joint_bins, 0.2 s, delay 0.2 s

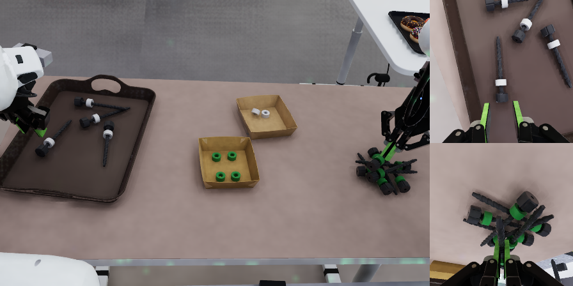R joints 25 -3 -22 -134 25 114 44, 418 -303 59, -29 41 -87, -81 -58 0, 8. L joints -4 -22 19 -156 -9 152 42, 454 498 92, 32 -11 -94, -33 -95 0, 35. Camera -256 197 709, 73 -10 -67, -7 -99 8

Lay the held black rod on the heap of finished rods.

128 129 128 127 129 130 127 0 128 128 128 128 128 128 128 102
